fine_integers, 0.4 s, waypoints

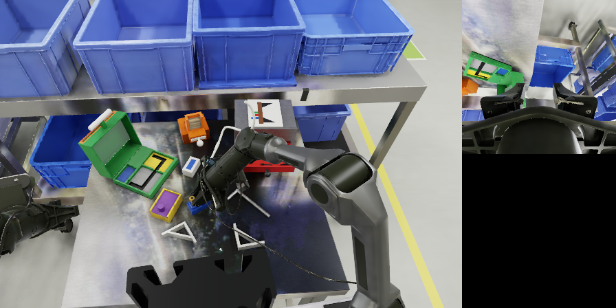R 336 20 52, -9 66 -75, 99 15 0, 13. L 268 332 162, 64 8 -76, -12 99 1, 43. Camera -116 -6 739, 65 -9 -76, -14 -99 0
33628,1979,5182,-16484,-19102,-6270,1298,26761,33228,16176,-1396,24331,644,4346

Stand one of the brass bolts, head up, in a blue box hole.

33626,1984,4379,-16438,-19148,-6228,0,26725,33190,16155,-1358,24423,570,4534
